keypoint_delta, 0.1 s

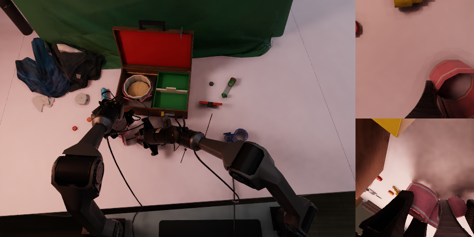R -170 874 321, -70 68 21, 24 51 -83, 22. L -244 866 354, -11 99 10, 70 1 71, 54. Camera 903, -2 91 42, 100 2 0

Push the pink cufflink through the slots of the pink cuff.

R494500497503505492498495509 L500500500495500495505500505
